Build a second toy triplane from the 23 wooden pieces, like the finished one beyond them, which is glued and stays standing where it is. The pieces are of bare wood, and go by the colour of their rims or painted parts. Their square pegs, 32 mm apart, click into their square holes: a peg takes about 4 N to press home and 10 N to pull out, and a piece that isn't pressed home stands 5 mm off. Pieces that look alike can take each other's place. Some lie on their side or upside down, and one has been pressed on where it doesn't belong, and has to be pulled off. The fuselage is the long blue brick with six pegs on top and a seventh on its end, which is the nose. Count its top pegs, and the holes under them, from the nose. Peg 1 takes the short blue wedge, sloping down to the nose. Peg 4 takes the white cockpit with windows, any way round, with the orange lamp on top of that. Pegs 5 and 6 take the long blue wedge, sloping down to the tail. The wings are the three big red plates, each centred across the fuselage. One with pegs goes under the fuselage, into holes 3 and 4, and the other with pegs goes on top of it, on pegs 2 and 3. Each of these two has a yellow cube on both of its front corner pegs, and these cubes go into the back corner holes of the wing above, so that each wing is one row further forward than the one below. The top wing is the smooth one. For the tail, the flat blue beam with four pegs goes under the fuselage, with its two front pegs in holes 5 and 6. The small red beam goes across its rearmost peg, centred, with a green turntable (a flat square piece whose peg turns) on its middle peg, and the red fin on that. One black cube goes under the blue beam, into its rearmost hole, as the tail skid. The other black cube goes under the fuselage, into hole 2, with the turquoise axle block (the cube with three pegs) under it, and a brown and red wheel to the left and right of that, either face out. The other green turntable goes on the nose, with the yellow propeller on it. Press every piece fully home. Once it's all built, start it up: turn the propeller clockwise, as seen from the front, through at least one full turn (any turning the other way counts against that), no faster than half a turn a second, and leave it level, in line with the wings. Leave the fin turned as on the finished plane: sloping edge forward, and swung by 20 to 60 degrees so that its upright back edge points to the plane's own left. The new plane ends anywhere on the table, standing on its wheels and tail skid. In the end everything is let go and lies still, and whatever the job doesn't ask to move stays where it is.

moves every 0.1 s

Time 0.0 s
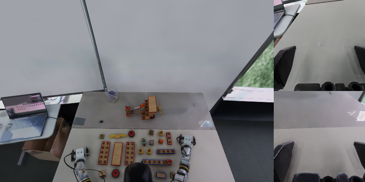C550 R595770365532532589595482473082e560741285 L393768341463538585592525529081e436743265

R494477496498497500468 L508480498499503499469
R487454492497495501468 L516459496497506499469
R472439486495489502481 L530449494495510497481
R462436483495485504500 L538448494494512497500
R450455472491480505500 L552465489491517495500
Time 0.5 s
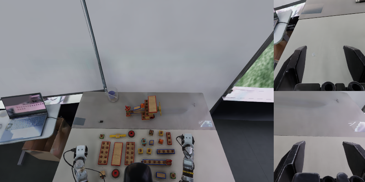C550 R589754360523540589597480485051e566740276 L401753340473542586595526518050e432739260

R440473465488477506500 L560479485489520494500
R436484460486474506500 L565490483487522493500
R436487459486474506500 L566494483487522494500
R437489458486474506500 L566497482487522494500
R437490457485474506500 L566497482487523494500
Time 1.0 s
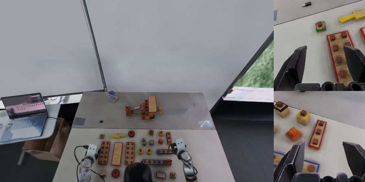C550 R560746340483561578595489530051e572734268 L432745335509558581596517478050e427734261

R438492456484474505500 L566498481486523494500
R439492455484474505500 L566500480485523495500
R461497469489483504500e509485505 L566503478484523495500
R482499483494492503500 L565504477483523496500
R496498497499499503500 L544505482486516495500
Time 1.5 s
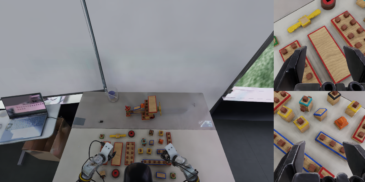C550 R542744326461572558583499556051e575729271 L461742330537569562583506444050e425729274

R500497501 L522505488491508495500
R502497502 L504505495496501498500
R502497502 L500502499
R502498502
R501499501
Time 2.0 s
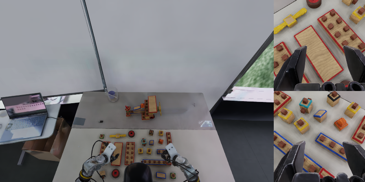C550 R542744326461571559583500556051e576729271 L464743328542571557580501440050e425728276

hold
hold
hold
hold
hold
R501502507501491492500 L518505502500511500500
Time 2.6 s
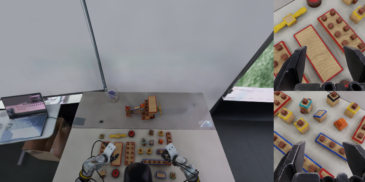C550 R542744326460571558582499557051e576727271 L465744328543571555579499439050e425728277

R503504514502481484500 L536511504500522500500
R506506520503475477500 L548514507501529501500
R504507522503473478500 L550517507501531502500
R503506522504472478500 L551518506501532501500e510487531
R504507522504472477500 L550520505500532501500e516491533
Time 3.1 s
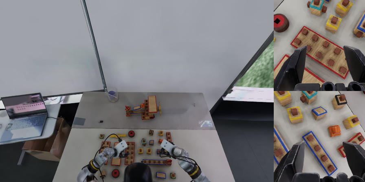C550 R543745334464580548551474582051e581712275 L485749331563571533547499412050e429725288

R506508520503472476500 L550520503500533501500
R507509519502473476500 L549520504500532501500
R509511518502473475500 L548520505501532502500
R509510519502473475500 L547519506502532502500
R509509520502472474500 L547517506502533501500
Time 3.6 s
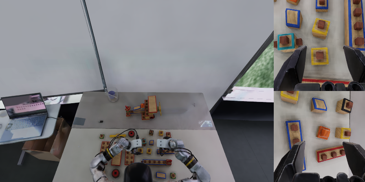C550 R544748343474588539501460592051e578708285 L508757334571570498499498400050e443724303

R510507521503472474500 L544517508502532501500
R510506521504472474500 L526510507502520501500
R510505521504473474500 L508505506503508502500
R509503522504472474500 L498498504503502501500
R509504522504472474500 L502495502503502499500
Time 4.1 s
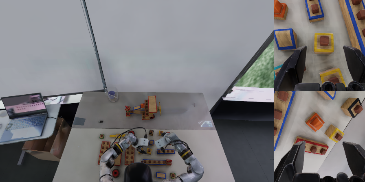C550 R546751352491593537450464579051e573710295 L516762335568571483478497402050e455724309

R508503522504472475500 L503494502502502499500
R509502522504472475500 L503494502
R508501523504472475500 L503495501
R508500524504472475500 L503496500
R508500523504472475500 L502497499
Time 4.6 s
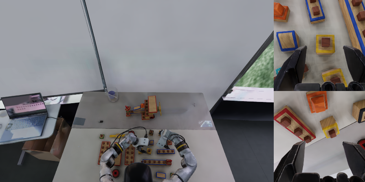C550 R547754361506591542413485547051e567709303 L517760336568571483477499403050e455723309

R508500523504472475500 L501498500
R506499516503482483500
R505497509502492491500
R502495505502498498500
R498492505503498499500
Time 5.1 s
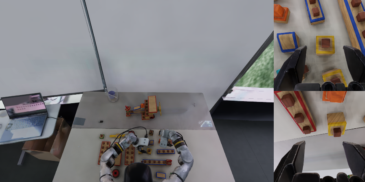C550 R550756364513588545404500528050e563708306 L517760336568571483477499403050e455723309

R498492505503499499500
R498492505503499499500
R499494504
R499496503
R499497502
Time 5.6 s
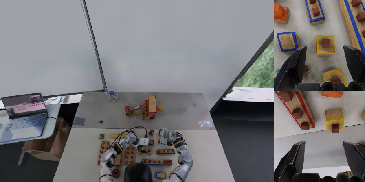C550 R549754365513587547404500527050e563707306 L517760336568571483477499403050e455723309

R500498501
hold
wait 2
L503506499
L504512498
L505515497
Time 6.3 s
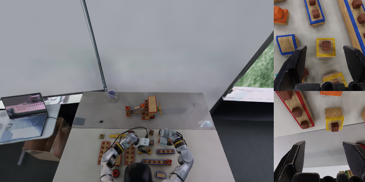C550 R549754366513587547404500527050e563707306 L518761336569570483476499403050e456724309

L502516497
L502514497
L501512497
L502512497
L502512497
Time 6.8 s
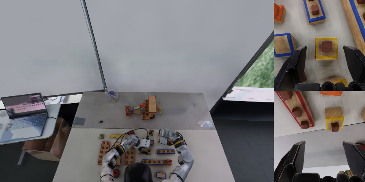C550 R549754366513587547404500527050e563707306 L520765335569570483476500403050e458726309

L502512497
L500510498
L499507498
L499505498499500501460
L499504497499501501460
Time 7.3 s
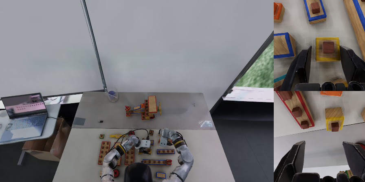C550 R549754366513587547404500527050e563707306 L520767335569570483476500403036e459726308

L499505497499500501464
L499504497500500501470
L499504497499500501470
L499504497499500501470
L499504498
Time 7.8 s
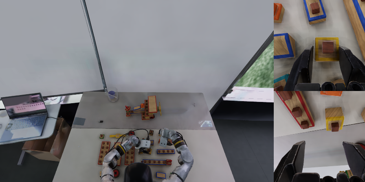C550 R549754366513587547404500527050e563707306 L520767335569570483476500403031e459726308

L499503498
L499504499
L499503498
L498503499
L499503498
L499503498
L499503498
L499503498
L499503498
L499503498
L499503498
L499503498
L500489499
L500475500500500500490
L491457504500499499490
L485441509501498496490
L468453516501495496490
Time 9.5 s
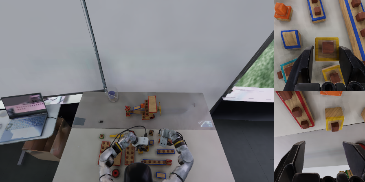C550 R549754366513587547404500527050e563707306 L514756337567573485480499402031e453721309

L454472522501492497490
L447485525501491496490
L445490525502492496490
L447499526502492496490
L450506526503492497490
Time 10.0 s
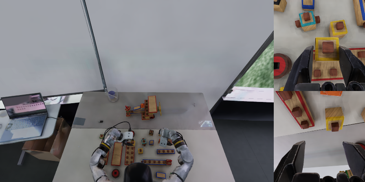C550 R549754366513587547404500527050e563707306 L490755346570572494494498400031e442719305

L466512520503494498490
L480514513503496498490
L493507507503499498490
L497499505503500498490
L499495505
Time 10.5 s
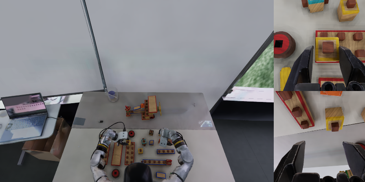C550 R549754366513587547404500527050e563707306 L483761349571571497497499400031e442721304

L499495504
L499495504
L500495503
L500495503
L500495503
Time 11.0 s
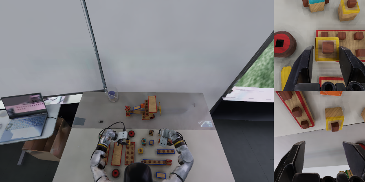C550 R549754366513587547404500527050e563707306 L482760349571571498498499400031e442721305

L500496502
L500497502
hold
hold
hold
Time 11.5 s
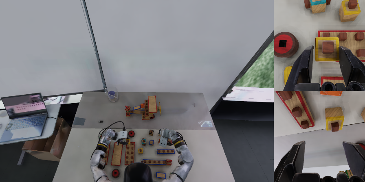C550 R549754366513587547404500527050e563707306 L482759350571570499498501400031e442721305

hold
L500501499
L500501498
L500501498
L501502498
L500504498
L500505498
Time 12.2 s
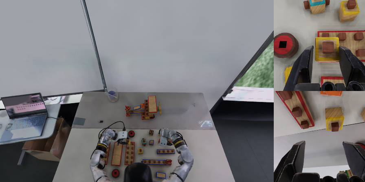C550 R549754366513587547404500527050e563707306 L482759349571571499497501400031e442721305

L500506498
L500505499
L500504499
L500504499
L500504498
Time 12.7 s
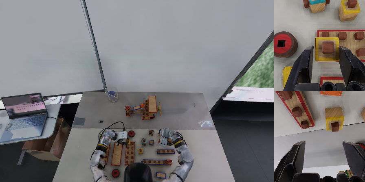C550 R549754366513587547404500527050e563707306 L482760349571570499497501400031e442721304

L499505498
L499504498
L500503499
L500503499
L499502499
L499502499
L500502499
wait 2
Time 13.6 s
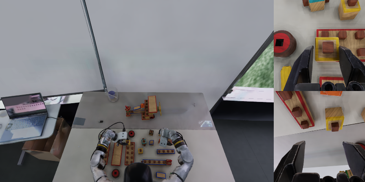C550 R549754366513587547404500527050e563707306 L482761349571570499497501400031e442722304

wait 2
L499505499499499501490
L498509498
L498511498498499501490
L497512497
L497512497497499502490
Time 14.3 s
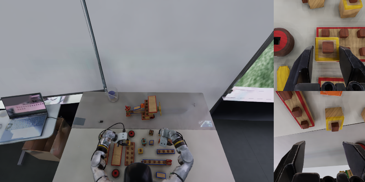C550 R549754366513587547404500527050e563707306 L482763349571570499498500400031e443723304

L497508498
L497508498498499502490
L497508497
L497508497
L499502500499500501490
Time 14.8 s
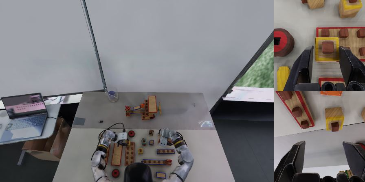C550 R549754366513587547404500527050e563707306 L482763349572570498497500400031e443723304

L501496502501500500490
L500497502
L501497501
L500498501
L500498501
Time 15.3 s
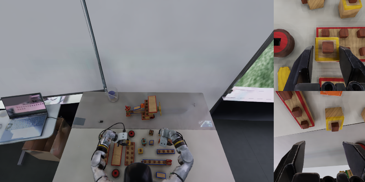C550 R549754366513587547404500527050e563707306 L482763349571570498497500400031e443722304

L500498501
L499498501
hold
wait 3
L501501501
L500502500
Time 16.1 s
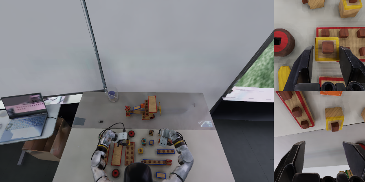C550 R549754366513587547404500527050e563707306 L482763349571570499498500400031e443722304

L500502500500500500516
L500501500500501500516
L500501500500500500513
hold
hold
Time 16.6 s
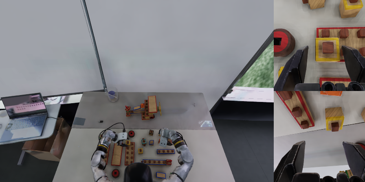C550 R549754366513587547404500527050e563707306 L482763349571570499497501400046e443722304

hold
hold
L493493500
L485485501
L487470500500500501500
L493458499500501501500
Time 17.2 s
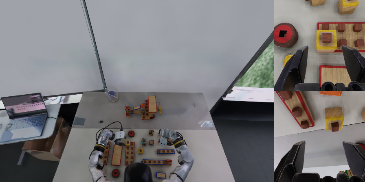C550 R549754366513587547404500527050e563707306 L477757349569572500499501400046e440719304

L517467488500499511500
L539481478499496520500
L550500470499494527500
L548513468499492530500
L540530472499491529500
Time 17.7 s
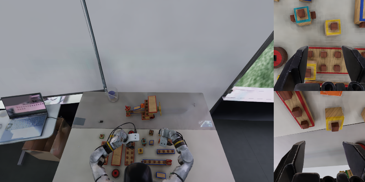C550 R549754366513587547404500527050e563707306 L494751341549587500501499400046e443712308

L532539477500490528500
L514528491501492518500
L500513501502494510500
L493502508503496504500
L498499505
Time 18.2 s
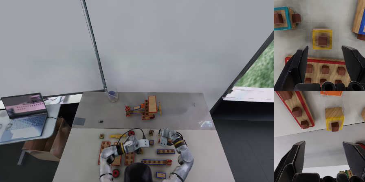C550 R549754366513587547404500527050e563707306 L502761334526597500509497400046e457714312

L500498504
L501498504
L500499503
hold
hold
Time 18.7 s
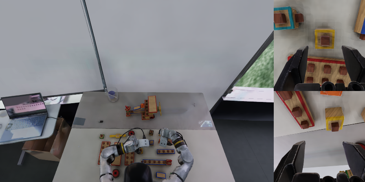C550 R549754366513587547404500527050e563707306 L502761335525597502510499400046e457714312

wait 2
L503507501
L504514501
L504517501
L503516501
L503514500
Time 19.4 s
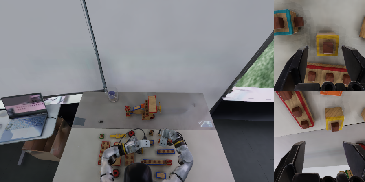C550 R549754366513587547404500527050e563707306 L504766336525597502510500400046e459717312

L502512499
L502511499
L501510499
L501510499
L502510498
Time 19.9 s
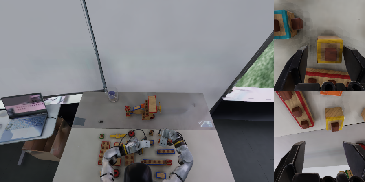C550 R549754366513587547404500527050e563707306 L505769336525597503510500401046e460719312

L502507498
L500505498
L500503498499500499460
L500503498499500499460
L500502498499500500469
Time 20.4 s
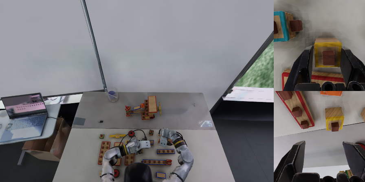C550 R549754366513587547404500527050e563707306 L505770337526597503510500401031e460719311

L500502498499500500469
L500502498499500500469
L500502498
L500502498
L500502498
L500502498
L500502498
L500502498
L500502498
L500502498
L500502498
L500502498
L500502498
L500502498
L500502498
L498490498
L496477497
L484466486500503500490
L475460478501505499490
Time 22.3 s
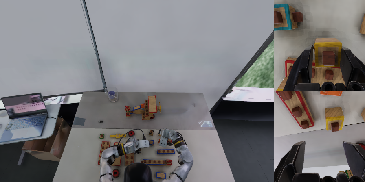C550 R549754366513587547404500527050e563707306 L502765336525597503510500400031e457717312

L465471467500508499490
L463483461500510499490
L460495462500509499490
L461500463500509499490
L478507475500508499490
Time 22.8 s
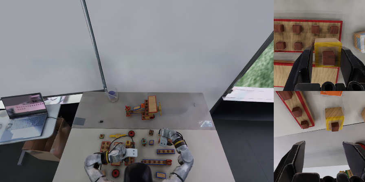C550 R549754366513587547404500527050e563707306 L482760319524597500501499400031e436713303

L494512487501506498490
L502509497501503498490
L500505501
L500500502
hold
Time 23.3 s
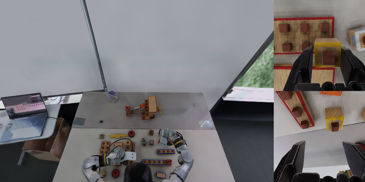C550 R549754366513587547404500527050e563707306 L482763317526596499497500400031e433715300

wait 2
L499500501
L498501501501500502490
L499502500
L499502500
L500501501
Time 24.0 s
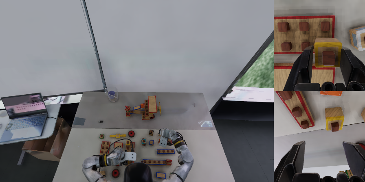C550 R549754366513587547404500527050e563707306 L481764317525597499497500400031e434715300

L500501501
L500501501
L500501500
L499501500
L499502499
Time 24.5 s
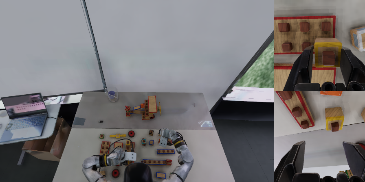C550 R549754366513587547404500527050e563707306 L481764317525597500496501400031e434715300

hold
hold
hold
hold
L499503499498500500490
L498507497
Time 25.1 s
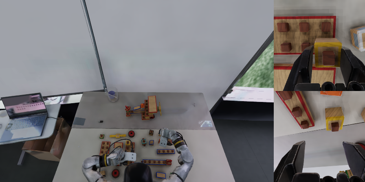C550 R549754366513587547404500527050e563707306 L481764317525597500497501400031e433715300

L498509497497500500490
L498509497
L497508497
L497506497
L498504497
